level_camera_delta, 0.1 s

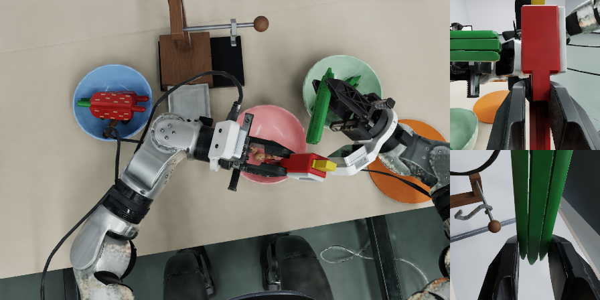R 134 603 205, -76 -46 47, 45 -88 -14, 22. L 89 636 100, 96 -9 -25, -25 2 -97, 15. Camera 816, 0 98 19, 100 0 0

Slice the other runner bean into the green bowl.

R505511505495504490495 L499499500500500499485
